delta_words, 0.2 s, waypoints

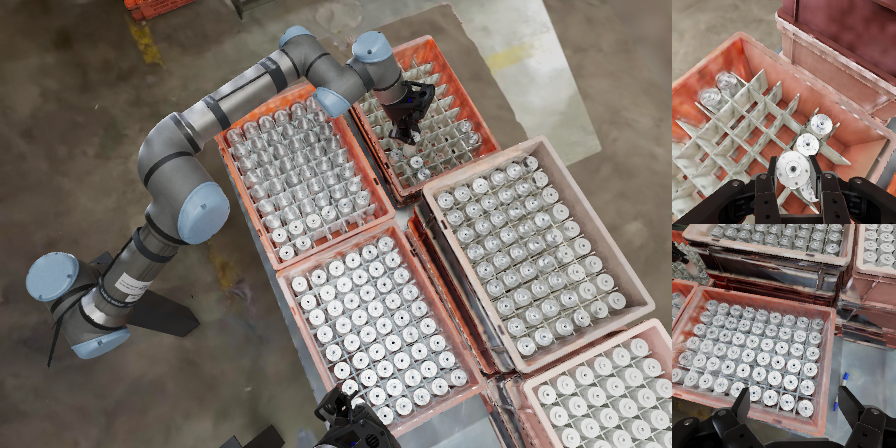R 60 845 -66, 39 85 34, 63 2 -77, 88. L 202 1102 591, 42 88 -20, -43 0 -90, 35. Camera 1265, 0 95 30, 100 0 0

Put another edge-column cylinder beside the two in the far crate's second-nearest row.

L right 1 down 26 cw 1 close 34
